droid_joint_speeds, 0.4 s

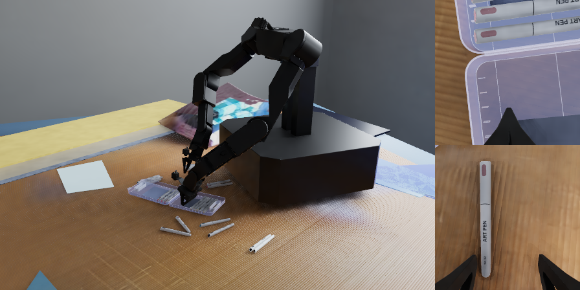R joints -41 30 111 -69 -76 -20 3, 371 -171 32, 44 28 -85, 57 -82 2, 59. L joints 33 -4 -32 25 -4 -30 -20, 483 96 15, 30 -31 -90, -79 -61 -6, 0. Camera 908 1682 881, -32 -88 -34, -94 35 0

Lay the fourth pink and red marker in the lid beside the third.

[0.05, -0.07, -0.02, 0.09, 0.02, 0.01, -0.08, 0.40, 0.00, 0.00, 0.00, 0.00, 0.00, 0.00, 0.00, 1.00]
